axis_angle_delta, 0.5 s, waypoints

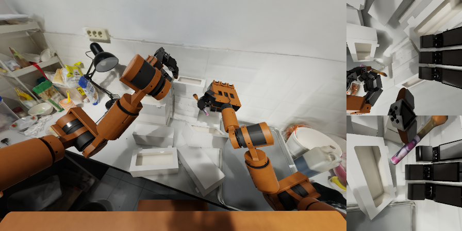R 598 -172 279, 2 35 -94, -54 79 29, 12, tips -134 -59 125, -125 -84 110, -87 -99 113, -68 -126 102. L 652 3 423, 4 -78 -63, 40 58 -70, 46, tips -134 61 128, -140 112 128, -117 140 126, -90 163 115. Base. Head 0 45. Camera 89 2 708, 72 -1 -70, 0 -100 0

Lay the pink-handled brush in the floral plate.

right position: 1.6 8.9 3.7; rotation: 0.82 -0.51 -0.26 15.2; gripper: 1.1; thumb: 0.0 0.0 0.0; index: 0.0 0.0 0.0; middle: 0.0 0.0 0.0; ring: 0.0 0.0 0.0
left position: 0.4 0.5 -1.3; rotation: -0.01 0.36 0.93 5.2; gripper: 4.5; thumb: 0.1 0.0 0.0; index: 0.0 0.0 0.0; middle: 0.0 0.0 0.0; ring: 0.0 0.0 0.0
base: 0.0 0.0 0.0
head: 0.0 -0.1
